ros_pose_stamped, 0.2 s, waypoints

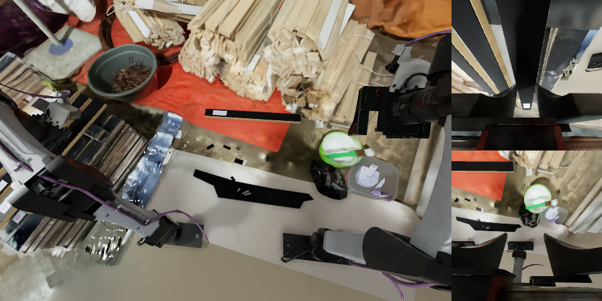R 276 -288 316, 45 -1 -89, -1 -100 0, 87. L 170 567 254, 6 18 -98, -35 -92 -19, 40. Camera 8 20 749, 40 9 -91, 10 -99 -5
right_pose: {position: {x: 0.2765, y: -0.2884, z: 0.3157}, orientation: {x: 0.973, y: -0.006, z: 0.230, w: 0.002}}
right_gripper: {position: 0.0870}
left_pose: {position: {x: 0.1700, y: 0.5671, z: 0.2542}, orientation: {x: -0.979, y: 0.181, z: -0.014, w: 0.093}}
left_gripper: {position: 0.0400}

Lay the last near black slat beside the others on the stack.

right_pose: {position: {x: 0.2766, y: -0.2884, z: 0.3160}, orientation: {x: 0.973, y: -0.006, z: 0.231, w: 0.002}}
left_pose: {position: {x: 0.1649, y: 0.5665, z: 0.2571}, orientation: {x: -0.979, y: 0.179, z: -0.016, w: 0.093}}
left_gripper: {position: 0.0000}
